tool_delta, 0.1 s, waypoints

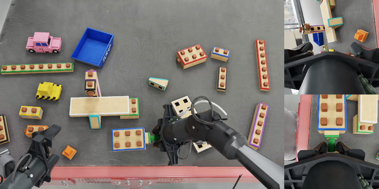R 71 757 255, -40 90 16, -7 -20 98, 17. L -214 713 217, 31 52 80, -18 86 -48, 86. Camera 840, 3 88 47, 100 -3 0

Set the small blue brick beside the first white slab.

R507517484489499493483 L519490505494508479500
